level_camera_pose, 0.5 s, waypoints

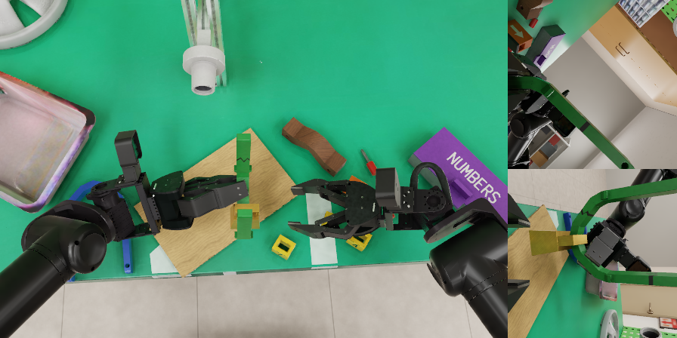R 72 863 230, -96 27 9, 10 4 99, 56. L -23 817 253, 97 -13 19, 3 -72 -69, 12. Camera 978, 0 94 33, 100 0 0
R518716307404527509510504599056 L494704313597487519503428431012

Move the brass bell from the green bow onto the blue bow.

R506718305401513497497501600056 L494704313597486519503428431000
